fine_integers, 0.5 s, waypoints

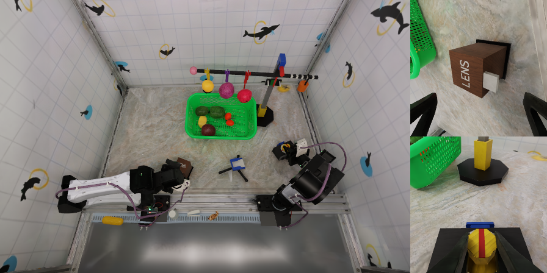R 262 -378 64, 86 36 -37, 40 -92 2, 23. L 108 167 123, 53 -22 -82, -76 31 -57, 88. Camera -177 1 945, 50 4 -87, 1 -100 -4
26246,-37835,6381,-23872,-5156,-16252,2329,10843,16736,12267,-15161,22499,-7116,8796

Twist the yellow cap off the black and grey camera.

25901,-37176,6218,-23501,-5059,-16035,0,10859,16752,12283,-15161,22498,-7114,8776
